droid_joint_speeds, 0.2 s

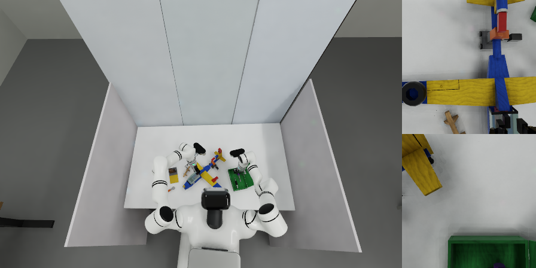R joints 41 113 -97 -47 28 75 6, 357 -201 38, 1 0 -100, 20 -98 0, 12. L joints -72 -95 154 48 81 63 190, 346 100 112, -13 -12 -98, -74 -65 18, 23. Camera -90 41 1522, 46 2 -89, 0 -100 -2

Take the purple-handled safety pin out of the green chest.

[-0.01, 0.00, 0.00, -0.01, 0.00, 0.00, 0.00, 1.00, 0.00, 0.00, 0.00, 0.00, 0.00, 0.00, 0.00, 0.61]
